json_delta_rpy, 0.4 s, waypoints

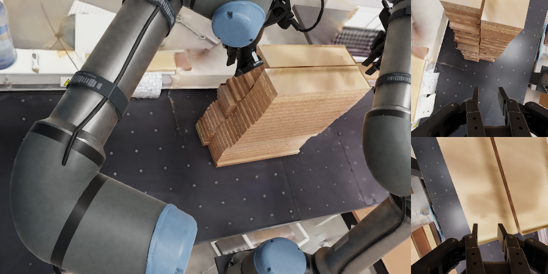R 433 -673 460, 3 9 -100, 97 -26 1, 31. L 420 -210 462, 8 -25 -96, -96 -28 0, 31. Camera -100 216 1007, 47 -41 -78, -27 -91 32

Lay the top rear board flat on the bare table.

{"right": {"position": {"x": 13.8, "y": -67.4, "z": -6.0}, "rotation": {"roll": -2.0, "pitch": 0.9, "yaw": 17.3}, "grip": 0.23}, "left": {"position": {"x": 5.9, "y": -99.2, "z": -11.0}, "rotation": {"roll": 0.4, "pitch": 0.1, "yaw": -12.2}, "grip": 0.23}}
